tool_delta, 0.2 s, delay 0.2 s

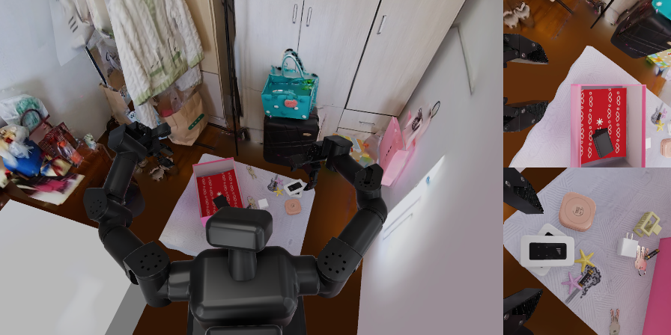R 220 1242 703, -30 94 -14, -43 0 90, 77. L -352 1134 759, 41 90 10, 22 0 -97, 25. Camera 1304, 0 84 54, 100 -1 0

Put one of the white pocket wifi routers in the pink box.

R498500517501501500499 L500500500500500500501
